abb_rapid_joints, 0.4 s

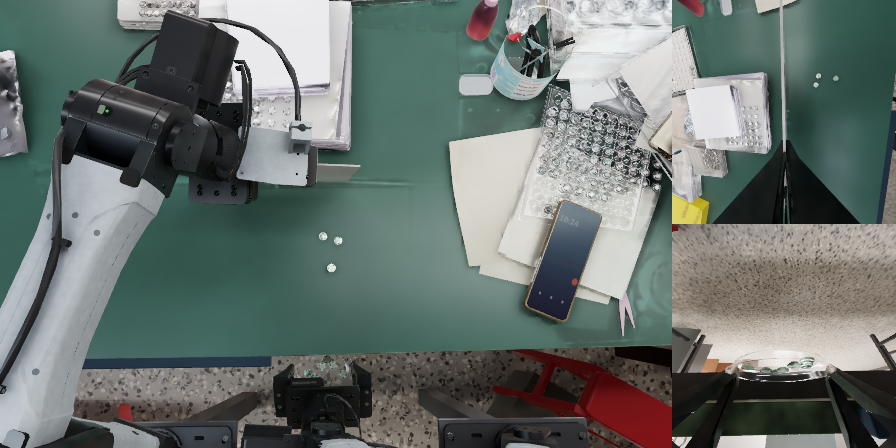R joints 86 109 44 -22 32 -96, 106 22 -43, 53 2 -85, -2 100 1, 92. L joints -19 101 102 -74 9 73, 354 98 212, 22 -25 -94, -97 4 -23, 1. Camera 144 2 797, 23 0 -97, -1 -100 0
T_ROB_R: MoveAbsJ [86.5,108.6,44.3,-22.3,31.8,-95.6], vmax, fine, tool0;
T_ROB_R: g_MoveTo 92.1;
T_ROB_L: MoveAbsJ [-19.5,101.1,102.1,-74.1,9.4,73.4], vmax, fine, tool0;
T_ROB_L: g_MoveTo 1.3;

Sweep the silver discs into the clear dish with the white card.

T_ROB_R: g_MoveTo 87.2;
T_ROB_L: MoveAbsJ [-19.9,100.1,101.5,-74.2,9.7,73.1], vmax, fine, tool0;
T_ROB_L: g_MoveTo 0.0;
